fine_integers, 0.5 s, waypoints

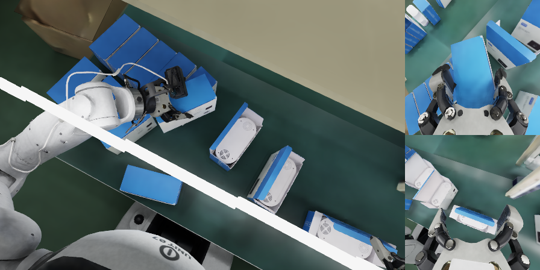R 352 -444 308, 74 34 -58, 39 -92 -4, 120. L 439 157 241, 62 -52 -59, -72 -67 -16, 91. Camera 239 -1 918, 19 10 -98, 46 -89 0
35156,-44355,30809,-25698,-5028,-13060,12020,43945,15735,24147,23516,-11405,12936,9050

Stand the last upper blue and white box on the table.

35157,-44355,30809,-25698,-5028,-13060,12020,36384,14464,23002,20532,-14478,11743,4991
